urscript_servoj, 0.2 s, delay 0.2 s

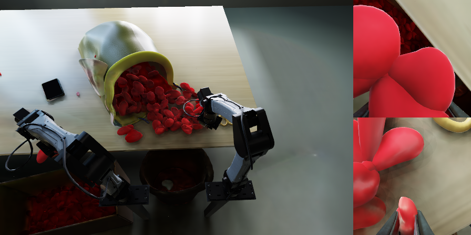R joints 15 96 61 -48 8 50, 306 -169 58, 14 -9 -99, -58 -82 0, 16. L joints 55 84 72 -66 0 6, 167 473 160, 11 17 -98, 76 -65 -3, 52. Camera -189 17 898, 55 -3 -83, -4 -100 0
servoj([0.2697, 1.6809, 1.0695, -0.8464, 0.1320, 0.8756]) # right
rq_move(215) # right
servoj([0.9637, 1.4730, 1.2622, -1.1605, -0.0012, 0.1107]) # left
rq_move(120) # left

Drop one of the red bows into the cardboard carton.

servoj([0.4036, 1.5808, 0.9633, -0.8636, 0.1101, 0.9040]) # right
rq_move(229) # right
servoj([1.1816, 1.6025, 1.2993, -1.1094, 0.0531, 0.3195]) # left
rq_move(128) # left
